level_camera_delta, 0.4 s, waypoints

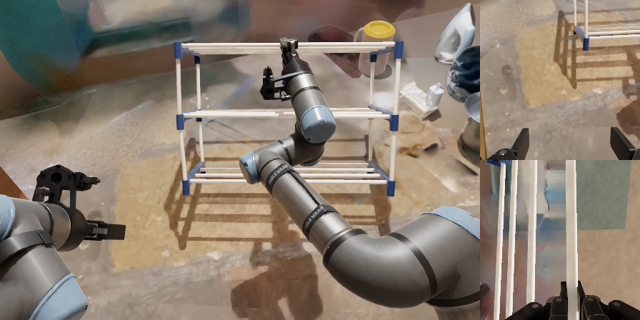R 70 575 912, -17 -8 98, 1 -100 -8, 13. L -334 636 394, 3 87 49, 99 2 -11, 88. Camera 1057, -6 75 66, 100 8 0

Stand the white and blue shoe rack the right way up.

R489510337536500498487
